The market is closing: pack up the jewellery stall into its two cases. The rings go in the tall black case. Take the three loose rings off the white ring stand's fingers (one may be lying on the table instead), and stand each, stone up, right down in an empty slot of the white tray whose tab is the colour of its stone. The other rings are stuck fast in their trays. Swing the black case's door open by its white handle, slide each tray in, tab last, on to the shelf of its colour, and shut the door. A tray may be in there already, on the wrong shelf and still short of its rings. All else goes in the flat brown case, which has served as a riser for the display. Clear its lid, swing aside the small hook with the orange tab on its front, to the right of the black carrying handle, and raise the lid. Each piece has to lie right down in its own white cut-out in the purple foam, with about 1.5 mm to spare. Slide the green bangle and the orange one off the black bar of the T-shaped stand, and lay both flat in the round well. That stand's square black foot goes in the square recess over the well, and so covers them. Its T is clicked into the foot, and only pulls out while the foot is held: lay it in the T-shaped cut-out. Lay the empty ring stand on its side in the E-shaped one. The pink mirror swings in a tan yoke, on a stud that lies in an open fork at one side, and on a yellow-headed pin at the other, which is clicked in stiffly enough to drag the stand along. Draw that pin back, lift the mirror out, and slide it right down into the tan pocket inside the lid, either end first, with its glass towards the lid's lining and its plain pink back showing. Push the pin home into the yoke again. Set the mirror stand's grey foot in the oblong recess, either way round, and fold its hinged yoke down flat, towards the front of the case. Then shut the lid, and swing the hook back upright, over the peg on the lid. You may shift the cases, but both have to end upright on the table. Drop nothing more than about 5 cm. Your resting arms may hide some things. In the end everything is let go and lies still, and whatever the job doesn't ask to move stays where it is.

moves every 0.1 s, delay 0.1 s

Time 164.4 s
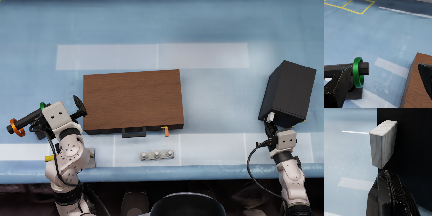C575 R582724309482527595598500519000e585690225 L436699313458547578588500547083e451701243

R499497502
R499497501
R499497501
R500498501
hold
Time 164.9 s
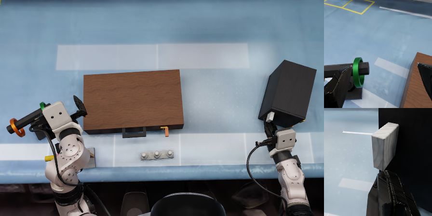C575 R581724309481526595598500519000e585690225 L436699313458547578588500547083e451701243

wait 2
R502497490 L515500498498504500500
R503495479 L530500496497508500500
R502496477 L535500496497510499500
R500495482500500501500 L538502495496511500500
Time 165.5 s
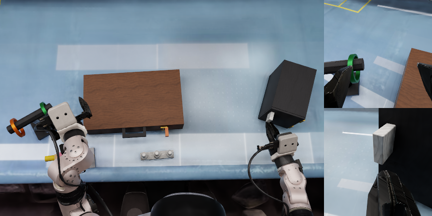C575 R582723305482526595598499519000e585689222 L441699312462549578590500544083e452702244

R499494486502501501500 L540503495495512500500
R499494484502502501500 L547504495495514500500e496497500
R499497488 L534503496497511500500e490495497
R496497491501502501523 L535505495496511499484
